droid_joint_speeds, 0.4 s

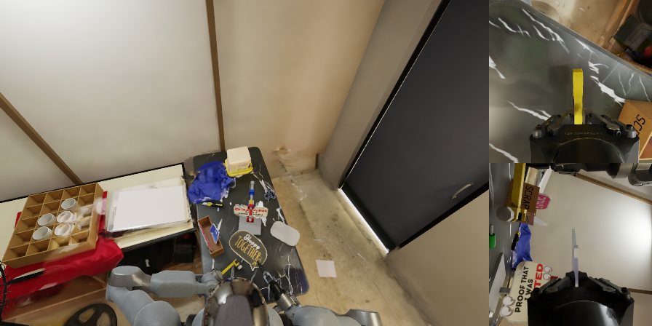R joints -58 38 -55 91 -51 -35 65, 328 -97 168, 77 59 25, -34 4 94, 6. L joints 24 -40 69 -123 95 -43 60, 303 110 42, 35 -8 -93, 74 63 23, 14. Camera -47 -12 1398, 66 -1 -75, -1 -100 1

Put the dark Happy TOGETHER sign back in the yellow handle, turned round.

[-0.15, 0.01, 0.20, 0.00, -0.12, 0.07, -0.06, 1.00, -0.21, -0.06, 0.29, 0.08, -0.03, 0.20, -0.05, 1.00]
